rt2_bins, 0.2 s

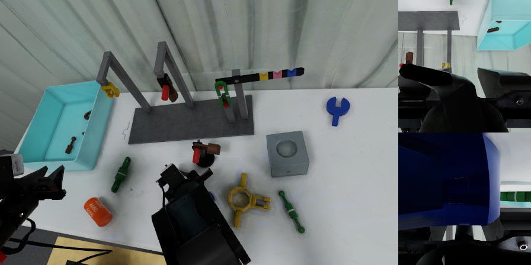R 377 111 22, 61 69 -39, -75 66 0, 32. L 289 321 245, 88 13 -46, -15 99 0, 44. Camera 165 -189 705, 45 32 -84, 20 -95 -26

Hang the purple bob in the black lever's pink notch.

0 129 129 132 128 128 127 255 128 128 128 128 128 128 119
